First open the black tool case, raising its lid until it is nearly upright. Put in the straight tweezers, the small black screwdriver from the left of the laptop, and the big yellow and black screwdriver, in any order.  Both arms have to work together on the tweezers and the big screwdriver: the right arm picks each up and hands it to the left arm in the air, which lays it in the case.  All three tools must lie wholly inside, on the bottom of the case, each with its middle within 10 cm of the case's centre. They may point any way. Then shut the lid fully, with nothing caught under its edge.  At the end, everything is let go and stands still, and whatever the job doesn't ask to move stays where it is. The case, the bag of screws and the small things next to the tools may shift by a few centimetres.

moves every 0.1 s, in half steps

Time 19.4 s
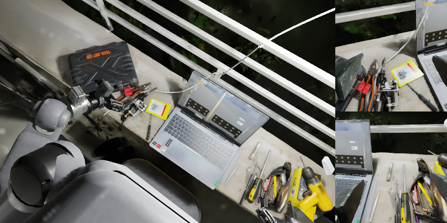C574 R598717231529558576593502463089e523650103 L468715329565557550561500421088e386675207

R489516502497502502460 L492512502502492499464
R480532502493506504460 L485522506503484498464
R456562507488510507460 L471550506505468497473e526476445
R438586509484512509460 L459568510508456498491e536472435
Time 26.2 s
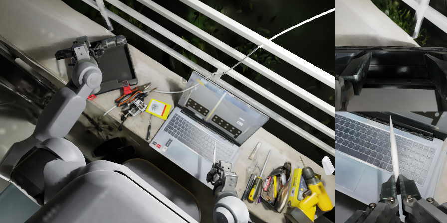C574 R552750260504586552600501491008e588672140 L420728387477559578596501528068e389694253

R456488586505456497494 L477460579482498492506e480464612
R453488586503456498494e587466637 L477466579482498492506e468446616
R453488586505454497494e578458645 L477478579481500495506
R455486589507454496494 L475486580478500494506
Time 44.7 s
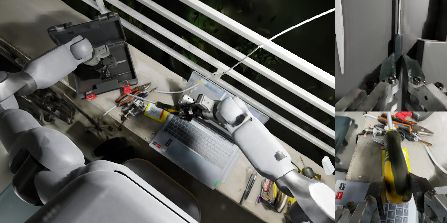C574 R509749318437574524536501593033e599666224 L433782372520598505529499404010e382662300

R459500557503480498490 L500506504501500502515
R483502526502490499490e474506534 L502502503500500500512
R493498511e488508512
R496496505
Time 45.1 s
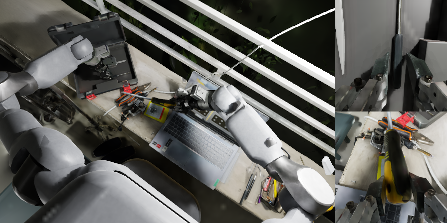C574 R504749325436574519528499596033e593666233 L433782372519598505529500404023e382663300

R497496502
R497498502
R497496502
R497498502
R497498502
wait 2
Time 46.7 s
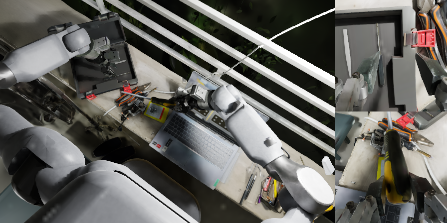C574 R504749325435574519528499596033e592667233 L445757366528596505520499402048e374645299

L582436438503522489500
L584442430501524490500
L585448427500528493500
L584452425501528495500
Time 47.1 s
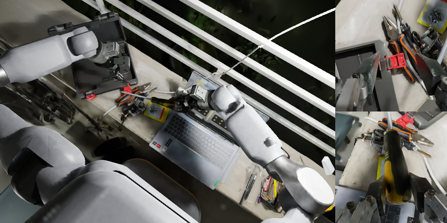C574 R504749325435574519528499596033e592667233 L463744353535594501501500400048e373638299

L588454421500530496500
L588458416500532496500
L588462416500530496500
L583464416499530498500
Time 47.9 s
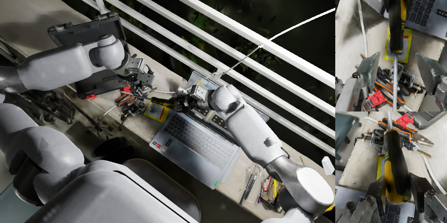C574 R504749325435574519528499596033e592667233 L486733330536593490472500404048e378650302

hold
hold
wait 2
L504512495
L510524494
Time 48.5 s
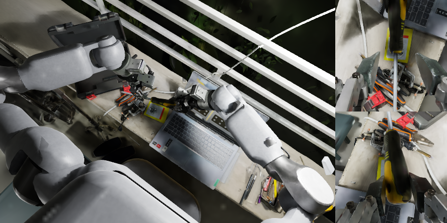C574 R504749325435574519528499596033e592667233 L486734330535593490471500404048e378650302

L524550490
L531570493500496500500
L529568490
L521556492
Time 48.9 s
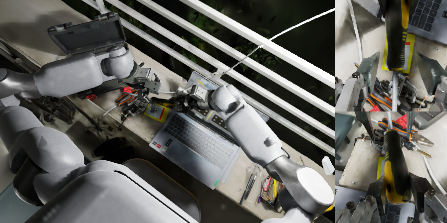C574 R504749325435574519528499596033e592667233 L492745328536593490472500404048e383660302

L512536497
L507520500
L504508502500498500461
L501504502500500500461
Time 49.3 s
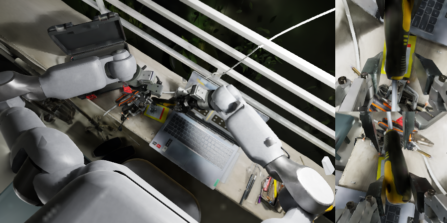C574 R504749325435574519528499596033e592667233 L493750327536593490472500404033e385663302

L501502502500500500470e500490507
L500502500500500500484e500490507
L500502500500500500484
L500502500500500500484
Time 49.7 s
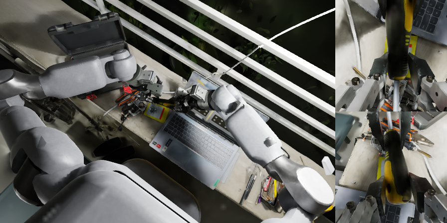C574 R504749325435574519528499596033e592667233 L494750328536593490472500404026e385662303

hold
R500500500500500500521
R500498500500500500521
R500498500500500500518
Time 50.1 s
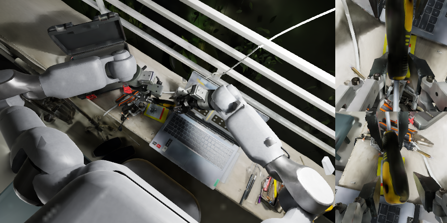C574 R504749325435574519528499596049e593666233 L493750327535593490472500404026e385662303

R499498498499500498507
R509490495 L487506510502496503490
R515480494 L472514519502496508490
R538462489 L439528538503490512490
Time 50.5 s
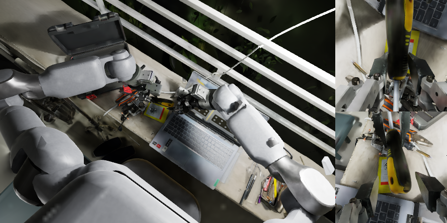C574 R505747325436574519528499596052e594665233 L491751329534594491474500404026e385662303

R552444486 L416534554503484517490
R563434484 L404524573503478512490
R563432484 L408510580501476506490
R560434483e533474462 L406502590502474503490
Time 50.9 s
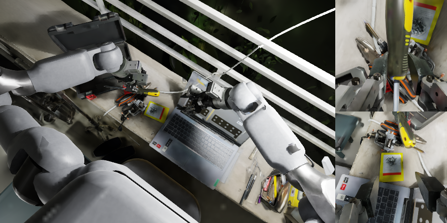C574 R517733321436574519527499596052e601658226 L473756344528596497489500401026e380655302

R558436484e531476461 L408500589501474502490
R542450489 L406500590501474502490
R531466493 L405500591499474503490
R513486495 L406498590499474503490
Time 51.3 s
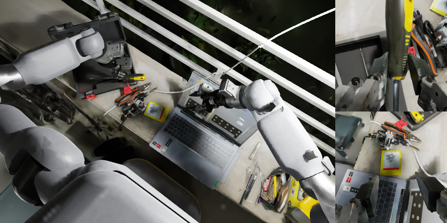C574 R524725319436574519528499596052e605655221 L456755361528596501506500400026e377649301

R507496496 L406496590501472502490
L410502588501472502490
L408508584501474502490
L429536569500480500490
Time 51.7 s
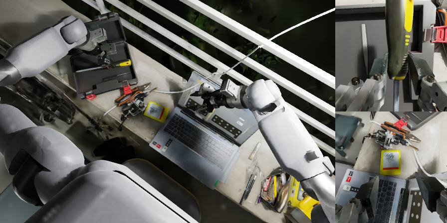C574 R525724319436574520528499596052e606654221 L440756375526596506522500402026e377648301

L445560556500484500490
L473584525497490499490
L486590508
L498578501
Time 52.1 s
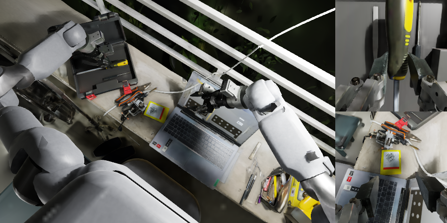C574 R525724319436574519528499596052e606654221 L434771382526596508528500404026e382660302

L497566502
L496538505
L497522502
L498508504501500502517
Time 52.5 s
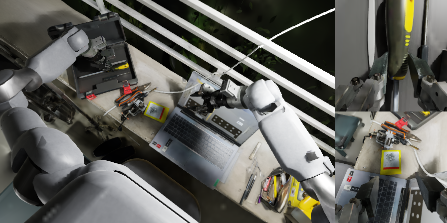C574 R525724319436574519528499596052e606654221 L434780382526596507529500404027e386665302

L499506503501500502517
L500502500500500500514
L500502500500500500505
hold
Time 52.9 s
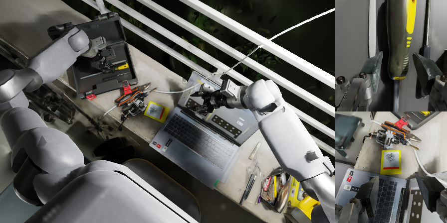C574 R525724319436574519528499596052e606654221 L434780383526596508529500404041e386665302

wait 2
L500484500
L500466500
L500426500
L499398498502500499500
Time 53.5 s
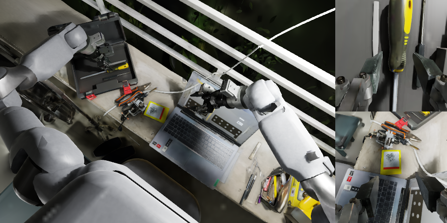C574 R525724319436574519528499596052e606654221 L433771383526596508530500405041e382659302

L502382503506502499540
L504382502508504498540
L504384502510504497537
L499384505512502497518
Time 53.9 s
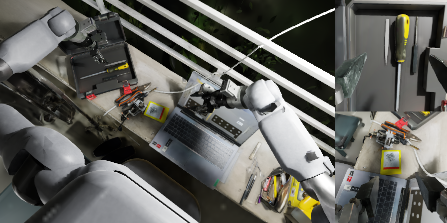C574 R525724319436574519528499596052e606654221 L433747385528595514530505405084e375640300

L499386505515502498507
L498386504515504498500
L497390502513504499500
L492392502514504501500e524344486
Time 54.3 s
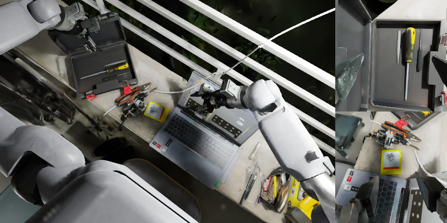C574 R525724319436574519528499596052e606654221 L433722388531592525530515406088e373612299

L487400521515504498500e519390482
L480408542513502499500
L473456569509500499500
L470490599
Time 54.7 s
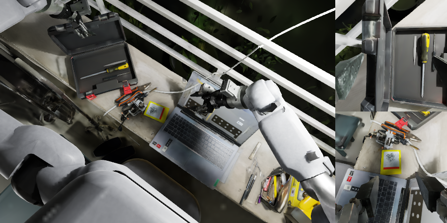C574 R525724319436574519528499596052e606654221 L429709398532589531527523407088e376602298

L473516581
L477512560
L489502529
L495502507
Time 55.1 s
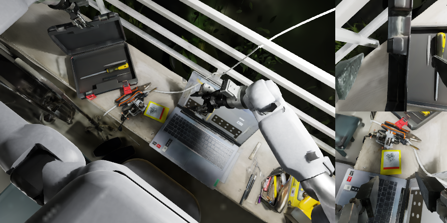C574 R525724319436574519528499596052e606654221 L426710408532589532529524407088e376614303

hold
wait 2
L505512501
L510522508
L515546517
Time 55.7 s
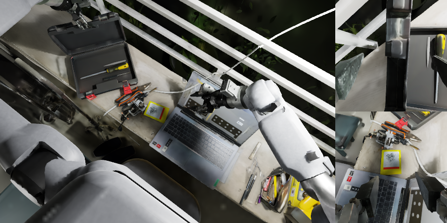C574 R525724319436574519528499596052e606654221 L428713409533589532529523407088e378613305

L520562526
L518574515499500503487
L516572507499498503487
L515550475501498502484
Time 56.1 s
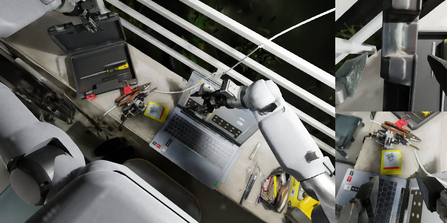C574 R525724319436574519528499596052e606654221 L431725412532589533530524408076e385612312

L516530449501498502491
L526520429501498497492
L532516428501500497495e432576431
L533522425501500497494
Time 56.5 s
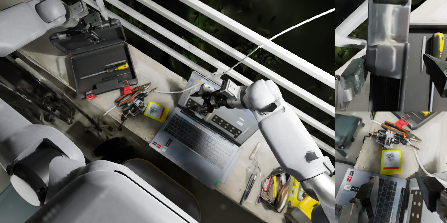C574 R525724319436574519528499596052e606654221 L432731400529589535531526409067e375623301

L539520424501500495500
L545520427512498493495e460626405
L536520430521498500500
L529540418524498505500
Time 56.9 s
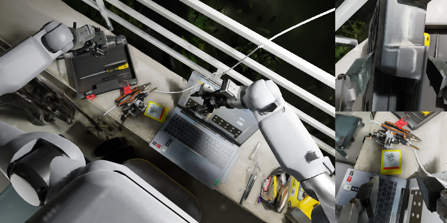C574 R525724319436574519528499596052e606654221 L436736387527585546533536413062e366647283

L529546418527500507500
L528556421528500509500
L527566424526500508500e495534445
L525574432526498508505e504538459
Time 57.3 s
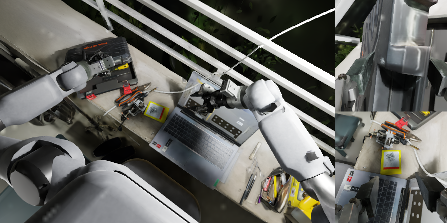C574 R525724319436574519528499596052e606654221 L439746376521576562532554422062e364656269

L519580438524498509505
L517576450523498507506
L513572462521498508500
L505564474518498508500
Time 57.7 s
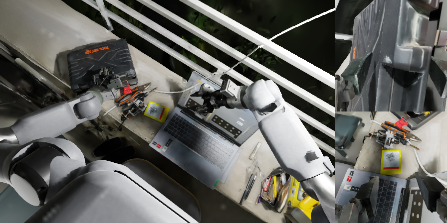C574 R525724319436574519528499596052e606654221 L442762366515563576528571435068e368668261

L504558479516498507500
L500540488512498505500
L500526493506500503500
L500508493
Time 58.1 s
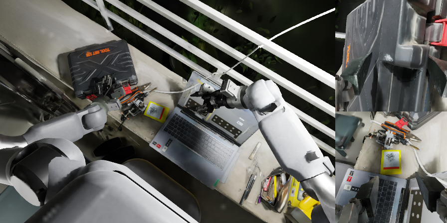C574 R525724319436574519528499596052e606654221 L442769363513558580526576441068e372675257

L500502488
L501490467e496496470
L504484444e489488458
L506468427
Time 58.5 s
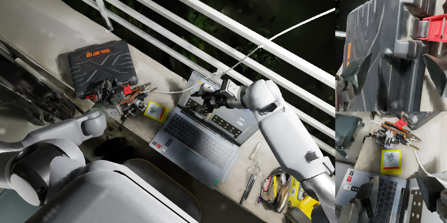C574 R525724319436574519528499596052e606654221 L442767356512558581526577441068e371674252

L506454423
L507460440
L506472459
L502484483
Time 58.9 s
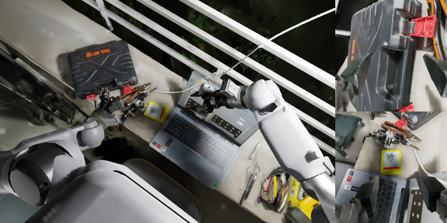C574 R525724319436574519528499596052e606654221 L443761346512558580526576441068e367669246

L502494492e501500486
Le502504487
hold
hold
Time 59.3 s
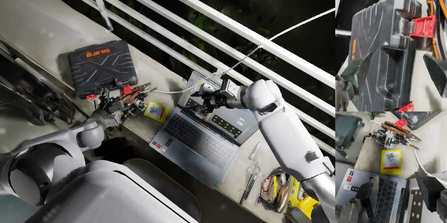C574 R525724319436574519528499596052e606654221 L443760345512558581526577441068e368669245

hold
hold
hold
hold
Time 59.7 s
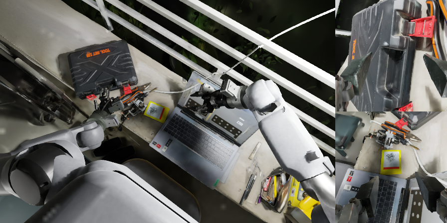C574 R525724319436574519528499596052e606654221 L443760345512558581526577441068e368669245

hold
hold
hold
hold
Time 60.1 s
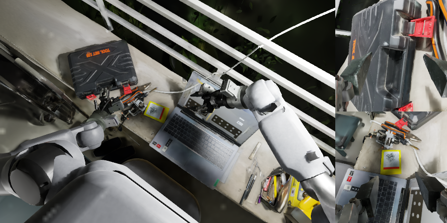C574 R525724319436574519528499596052e606654221 L443760345512558581526576441068e368669245

hold
hold
hold
hold
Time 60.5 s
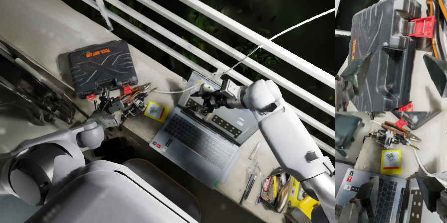C574 R525724319436574519528499596052e606654221 L443760345512558581526576441068e368669245

done
